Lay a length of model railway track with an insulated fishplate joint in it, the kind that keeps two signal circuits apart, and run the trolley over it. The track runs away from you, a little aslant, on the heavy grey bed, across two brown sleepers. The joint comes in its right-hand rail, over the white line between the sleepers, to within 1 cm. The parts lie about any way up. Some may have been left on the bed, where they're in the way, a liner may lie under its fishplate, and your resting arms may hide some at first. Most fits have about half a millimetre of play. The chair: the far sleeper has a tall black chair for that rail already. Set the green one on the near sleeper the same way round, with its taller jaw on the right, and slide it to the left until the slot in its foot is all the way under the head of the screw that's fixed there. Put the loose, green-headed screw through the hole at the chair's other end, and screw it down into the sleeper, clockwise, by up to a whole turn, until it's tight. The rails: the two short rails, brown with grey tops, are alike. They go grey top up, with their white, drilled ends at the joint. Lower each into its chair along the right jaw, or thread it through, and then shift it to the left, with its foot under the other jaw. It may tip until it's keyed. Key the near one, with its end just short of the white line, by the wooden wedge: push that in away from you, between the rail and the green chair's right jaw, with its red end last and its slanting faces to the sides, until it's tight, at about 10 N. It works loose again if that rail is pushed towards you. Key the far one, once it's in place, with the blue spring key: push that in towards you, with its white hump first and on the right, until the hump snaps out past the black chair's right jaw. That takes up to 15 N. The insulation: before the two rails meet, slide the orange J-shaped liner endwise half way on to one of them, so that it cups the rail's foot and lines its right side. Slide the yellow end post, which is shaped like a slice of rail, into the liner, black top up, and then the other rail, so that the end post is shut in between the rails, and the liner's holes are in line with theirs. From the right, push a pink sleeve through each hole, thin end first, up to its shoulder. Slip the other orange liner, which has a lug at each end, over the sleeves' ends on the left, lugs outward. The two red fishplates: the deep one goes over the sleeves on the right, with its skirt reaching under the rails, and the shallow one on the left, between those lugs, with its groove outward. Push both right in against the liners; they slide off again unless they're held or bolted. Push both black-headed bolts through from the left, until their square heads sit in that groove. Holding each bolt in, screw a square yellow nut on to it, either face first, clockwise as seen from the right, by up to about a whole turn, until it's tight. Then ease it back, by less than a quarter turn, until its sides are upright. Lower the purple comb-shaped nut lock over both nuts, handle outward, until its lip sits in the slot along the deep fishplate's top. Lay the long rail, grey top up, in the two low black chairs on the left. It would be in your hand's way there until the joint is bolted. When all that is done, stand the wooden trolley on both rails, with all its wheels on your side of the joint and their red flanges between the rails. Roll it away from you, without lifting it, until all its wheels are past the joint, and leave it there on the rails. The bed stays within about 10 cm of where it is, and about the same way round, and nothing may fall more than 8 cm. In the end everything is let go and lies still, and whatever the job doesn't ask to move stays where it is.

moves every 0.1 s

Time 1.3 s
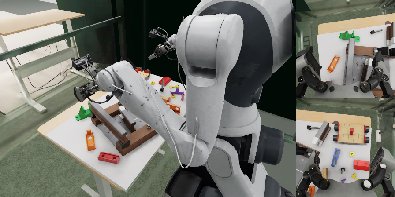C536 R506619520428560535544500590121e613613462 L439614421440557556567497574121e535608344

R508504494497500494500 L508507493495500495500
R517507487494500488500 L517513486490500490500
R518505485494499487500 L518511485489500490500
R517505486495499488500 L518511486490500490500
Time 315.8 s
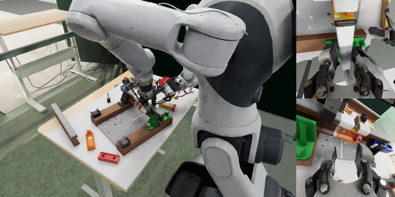C536 R508650448417529452444452568044e565561514 L506646429517598507572483568028e467527376

L500500500
L499500501
L499499502
L499499504
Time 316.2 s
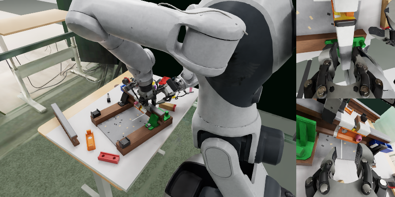C536 R508650448417529452444452568044e565561514 L506646429517598507572483568028e467527376

L498499504
L497499504
L497499504
L497499504
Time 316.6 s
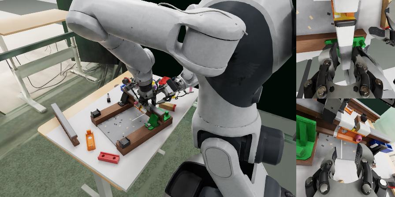C536 R508650448417529452444452568044e565561514 L506646429518598506572483568028e467527376

L497499504
L497499504
L497499504
L497500504
L497499504
L497499504
L497499504
L497499504
L497499504
L497499504
L497499504
L500499502
L502499500
L502499500
L501499501
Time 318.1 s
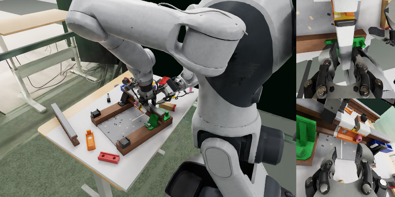C536 R508650448417529452444452568044e565561514 L506646429517598507572483568028e467527376

L500499502
L500500503
L499501503
L498500504
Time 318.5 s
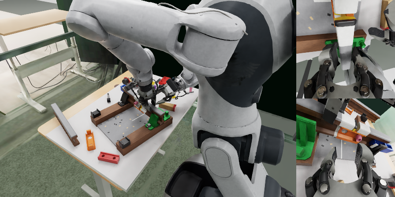C536 R508650448417529452444452568044e565561514 L505646429517598506572483568028e467527376

L498499504
L498499504
L498499504
L498499504
L498499504
L498499504
L498499504
L498499504
L498499504
L498499504
L498499504
L498499504
L498500504
L498499504
L500499502
L502500499
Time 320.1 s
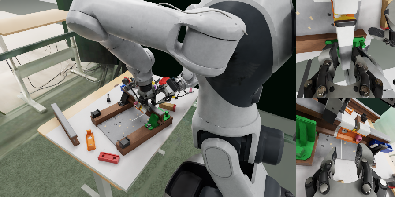C536 R508650448417529452444452568044e565561514 L505646430517598506572483568028e467527376

L501500501
L500500502
L499500503
L498499503
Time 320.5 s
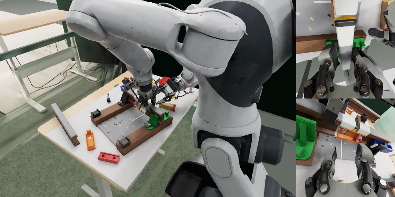C536 R508650448417529452444452568044e565561514 L505646430517598507572483568028e467527376

L499499503
L499500503
L499500502
L500499502
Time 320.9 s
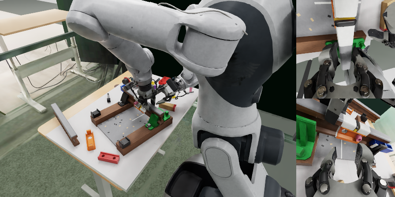C536 R508650448417529452444452568044e565561514 L505646430517598507572483568028e467527376

hold
hold
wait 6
L502500499
L503500498
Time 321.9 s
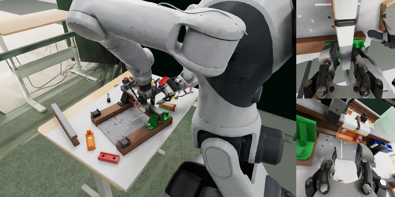C536 R508650448417529452444452568044e565561514 L504646431516598507572483567028e467527377

L502500499
L501501500
L500500501
L498499501
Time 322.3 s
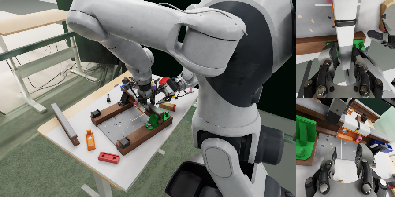C536 R508650448417529452444452568044e565561514 L504646431516598507572483567028e467527377

L499500501
L499500502
hold
hold
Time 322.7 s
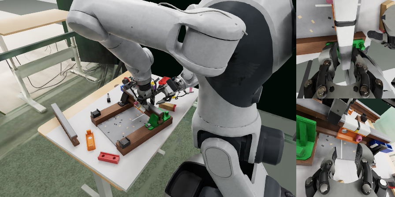C536 R508650448417529452444452568044e565561514 L504646431517598507572483567028e467527377

hold
hold
hold
L499500501499501500490
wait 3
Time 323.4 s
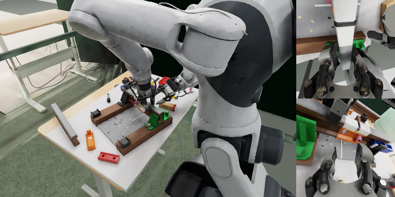C536 R508650448417529452444452568044e565561514 L504646431517598506572484567028e468527378

hold
L499500501501501501514
L499500501501500501510
L499500500500500501507
L503501497
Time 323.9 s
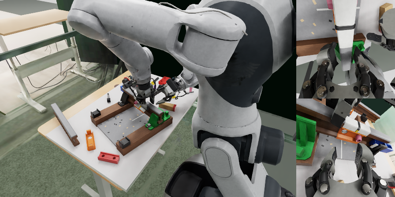C536 R508650448417529452444452568044e565561514 L503646432515599507573484566037e467527377

L503501497
L504501496
L504501496
L504501497
L504501497
L504501496
L504501496
L504501497
L504501497
L504501496
L503501496
L503501496
L504501496
L504501496
L503501496
L503501496
L504501496
L504501496e495512490
L503501496e491523481
L507501497e491529477
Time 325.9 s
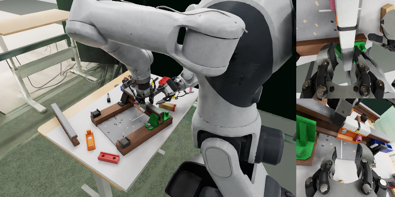C536 R508650448417529452444452568044e565561514 L502646432514599507574485566037e466532373

L507501498e493530478
L507501498e496531479
L507502497e498532479
L507502497e499522486
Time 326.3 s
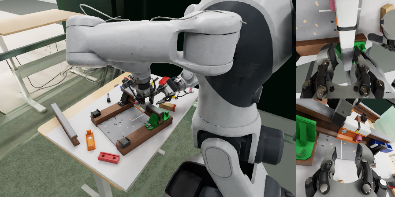C536 R508650448417529452444452568044e565561514 L502646432514599507573485566037e464543366

L507501498
L505501497
L504501497
L504501497
L504501497
L504501496
L504501496
L504501497
L504501498
L503501498
L503501498
L503501498
L503501498
L503501498
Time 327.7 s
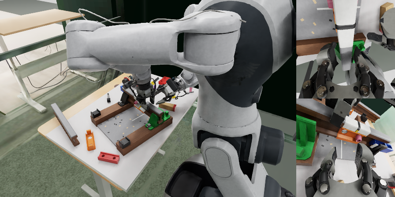C536 R508650448417529452444452568044e565561514 L503646432515599507573484567037e464545364

L503500498
L502500499
hold
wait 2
R503496502499505493500 L500494499
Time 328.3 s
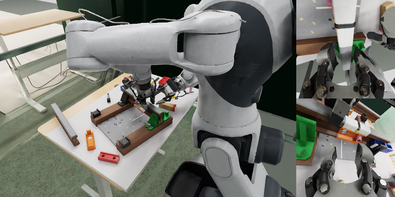C536 R508650448417531454444453569044e565560514 L504646432516599506573484567037e464544364

R507492504498510486500 L499488498
R509487504498511485500 L494478498
R509487504498511485500 L490472497e498471493
R507488504498510487500 L479478493504499504500e498470485
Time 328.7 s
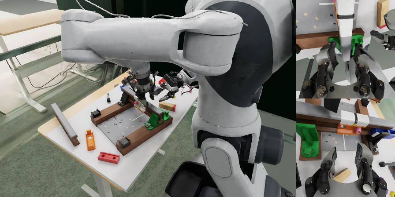C536 R512646450419549466447468579044e567552517 L501638430515599507573484567037e463538361

R505489503498508490500e511486508 L469486486505500509500
R504491502498507491500e511490507 L470491482504499508500
R504490503498508491500 L471491484505499508500
R504490503499508490500 L469492483505499508500
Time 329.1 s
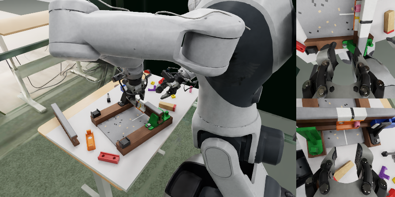C536 R515644451425560474452478585044e570547519 L489634424503599514574488566037e463531350

R503490502499508491500 L472492484505499507500e504483474
R503491502499508491500 L471492483505499508500e506483474
R504493502499508490500 L469492482505499508500
R503492502499507491500 L471492483505499507500
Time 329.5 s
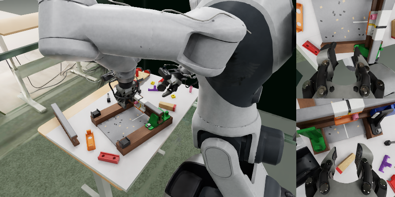C536 R517642452432571481460485590044e571542520 L476631417493597522575491566037e466526338

R503493502498507491500 L471492483505499508500
R504494503498508491500e506496503 L470491483505499508500
R503495502499508491500 L472492483504499507500
R503496502499508491500 L472492483505499507500
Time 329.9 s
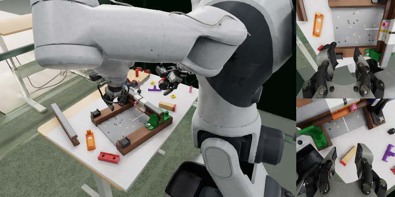C536 R520640453442580487469493595044e573540521 L464627411482594528575495566037e470524326

R503496501499508491500 L471492483505499508500
R503497502499507491500 L471492483505498508500
R503499501498507491500 L472492484505499507500
R504501503498508490500 L471492483505499507500
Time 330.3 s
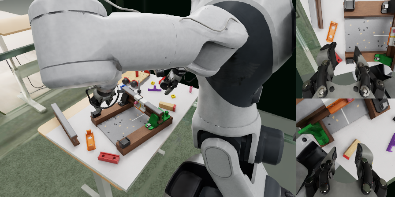C536 R522640454454588491479499598044e572540521 L452624404471589535575499566037e476525315

R504502503499508491500 L471492483505498507500
R506506503499509489500 L483496490503498504500
R509510503498511486500e489498495 L495499497
R508513503498511485500e486499493
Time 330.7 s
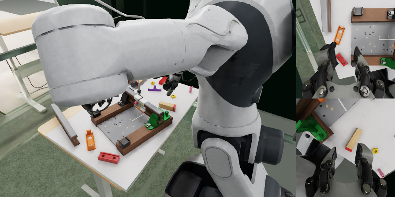C536 R526644456471596495495504600044e570540520 L447623401466586537574500567037e479527310

R505514503499510486500
R506516502499511485500
R509518502498511485500
R508518502498511485500e484502490
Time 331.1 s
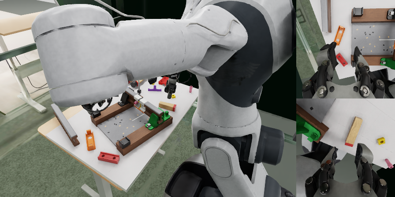C536 R530650457492600495513506599044e566543517 L447623401466586537574500567037e479527310

R509518502498512485500e481499488
R506516505500510487500
R505513504500508489500
R506512502499507490500
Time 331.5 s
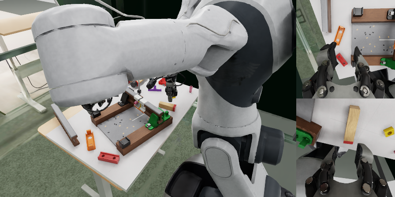C536 R533656458510599494528503596044e560544514 L447623401466586537574500567037e479527310

R503507500499504494500e487494491
R502506500499503496500e486490490
R501505504501502496500
R502506504501503495500
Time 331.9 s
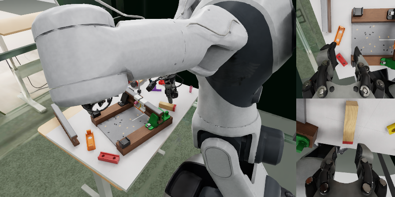C536 R534659459517598492533502594044e556542511 L447623401466586538574500567037e479527310

R503506501500504494500
R505507501499504494500e489497490
R504506501499503495500e488494489
R500503504
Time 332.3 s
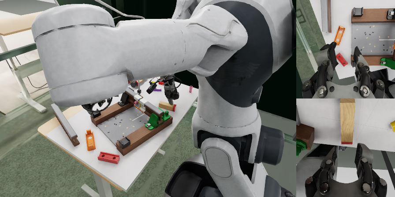C536 R535661459524597489538501593044e553542508 L447623401466586538574500567037e479527310

R499501502
hold
hold
R501507499
R503512499
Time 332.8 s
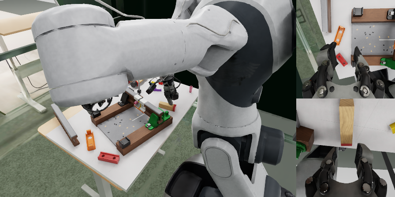C536 R535662459524597489538501592044e552543507 L447623401466586538574500567037e479527310

R505514498500501500500
R504512498
R503507498e492498492
R503506499e491496491
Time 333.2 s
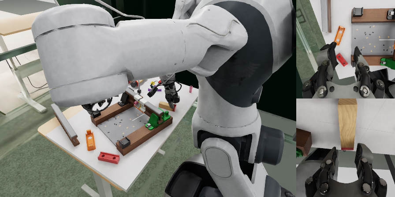C536 R537666458524596488539501592044e551545506 L447623401466586538574500567037e479527310

R501506502
R501507501
R502507499
R503508498
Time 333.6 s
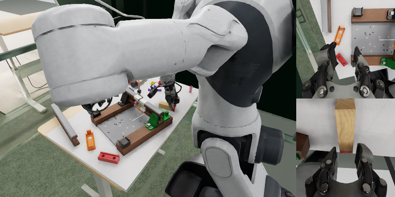C536 R537669458524597489539501592044e550545505 L447623401466586538574500567037e479527310

R502506499e495501494
R502503499e495498495
hold
R499500501500500500460
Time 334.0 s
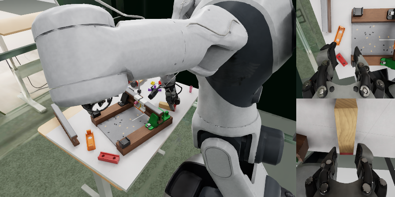C536 R538670458524596489539501592038e549546504 L447623401466586538574500567037e479527310

R499500500500500500460
R499500500501500500469
R499500500501500500469
R499500500500500500469
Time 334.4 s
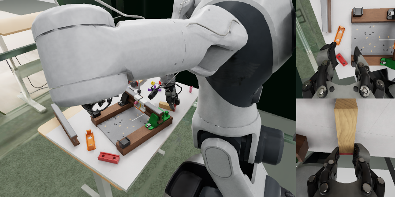C536 R537670458524596489539500592032e549545504 L447623401466586538574500567037e479527310

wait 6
R502486500
R504473500501501500490
R511469499505508498490
R518472498508514496490
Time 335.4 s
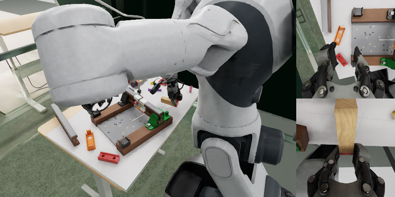C536 R541661458526596493546494588032e551539506 L447623401466586538574500567037e479527310

R524473496508516495490e505481503
R524474496508516496490e501476499
R524474500510514496490
R526474499509514495490
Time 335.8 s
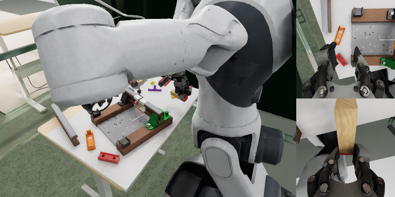C536 R552650456532595498565479573032e552532506 L447623401466586538574500567037e479527310

R521477495508514495490e491469483
R517479494509515495490e484464472
R513483496512513495490
R510486492511513496490
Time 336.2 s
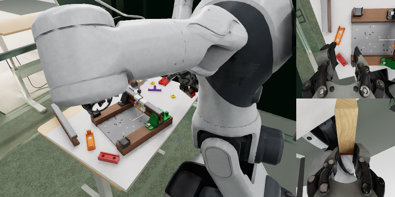C536 R559642453540592501578465551032e548522498 L447623401466586538574500567037e479527310

R501492480503505500490
R493497470496496505490
R492499466493494506490e491499485
R491502466494494505490e489503483
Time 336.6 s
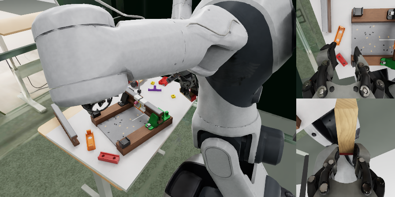C536 R556641441534594498579472554032e543520491 L447623401466586538574500567037e479527310

R487506469495495504490
R485508468495496504490
R491505478497497502490
R491505478497497502490
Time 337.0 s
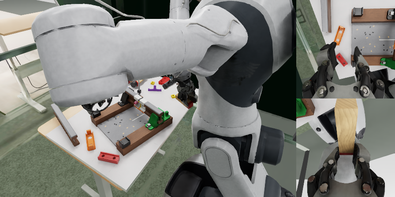C536 R551643430530595494578479559032e539524486 L447623401466586538574500567037e479527310

R486507473496497504490
R484508467495496504490
R491506478496497502490
R491506478496497502490e495518497
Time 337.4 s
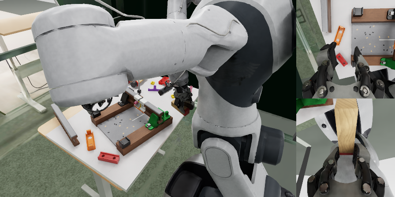C536 R545646421525596490576487563032e536529482 L447623401466586538574500567037e479527310

R487507472496496503490e494522495
R486507468495497504490
R491505477496498503490
R493505482497498502490
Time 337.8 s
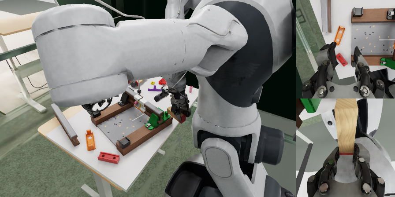C536 R539648411521597486574494567032e534536479 L447623401466586538574500567037e479527310

R493505482498498502490e498519498
R494504483498498501490e499520500
R496502485497498500490
R495502489498499501490
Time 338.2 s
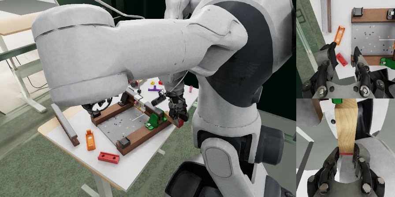C536 R536650405519597484573497569032e534541478 L447623401466586538574500567037e479527310

R497502490
R498502492498499501490e501512502
R498501493e501513504
R498501493
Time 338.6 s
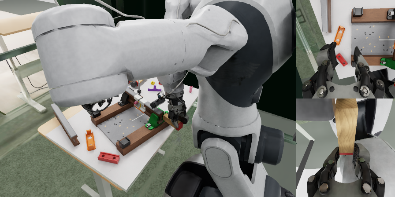C536 R535651402518597482572499569032e534544478 L447623401466586538574500567037e479527310

R497502493499499501490
R499501495
R501500497
R500500498e501506502
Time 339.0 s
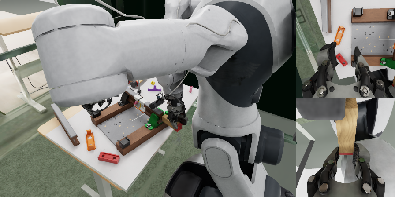C536 R534651401517597482571501570032e534545477 L447623401466586538574500567037e479527310

R501500498e501506503
hold
hold
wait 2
R500499502
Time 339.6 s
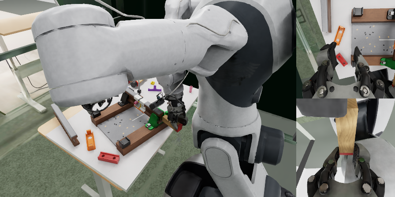C536 R534651401517597481571501570032e534547478 L447623401466586538574500567037e479527310

R499499505499499500490
R499499504
R499500502
hold
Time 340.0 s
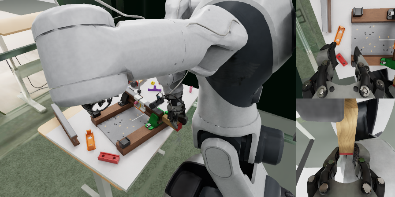C536 R534651402518597481571501571032e534547479 L447623401466586538574500567037e479527310

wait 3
R498500503
R497500504
R496500504
R497500504
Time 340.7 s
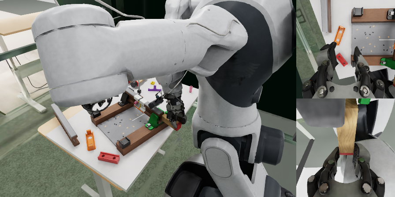C536 R533651402518597481570501571032e534546480 L447623401466586538574500567037e479527310

R497500505
R496501505
R496501504
R497500504
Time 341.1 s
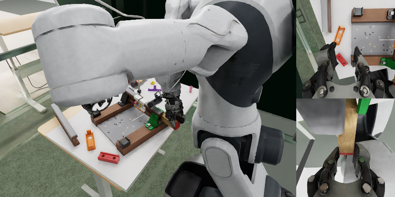C536 R532651404518596481571501571032e535546481 L447623401466586538574500567037e479527310

R497500504
R496500505
R498500503
R499501502
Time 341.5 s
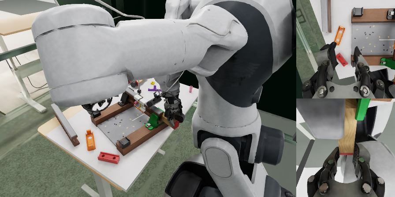C536 R531651405518597481571501571032e535546481 L447623401466586538574500567037e479527310

hold
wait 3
R497500502
R494500503
R493500504
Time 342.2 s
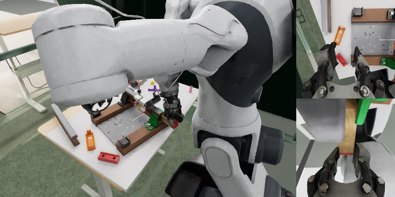C536 R531651405518596481570501571032e535546482 L447623401466586538574500567037e479527310

R494500505
R493500506
R493499506e499490498
R495499504e498489496
